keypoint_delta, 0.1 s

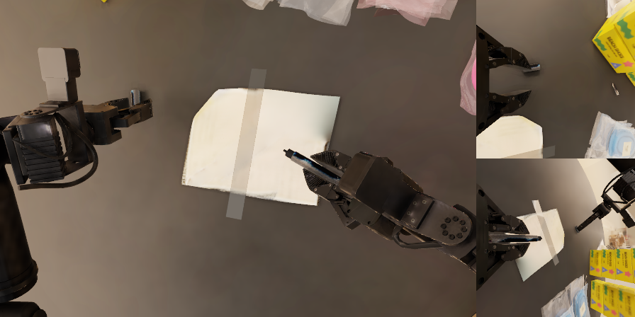R -52 603 62, -67 64 39, 53 4 85, 18. L -398 644 200, 5 89 46, 99 0 -11, 46. Camera 699, -28 95 13, 96 28 0

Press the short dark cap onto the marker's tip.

R504520548489490469458488443 L489499518477503504485503480
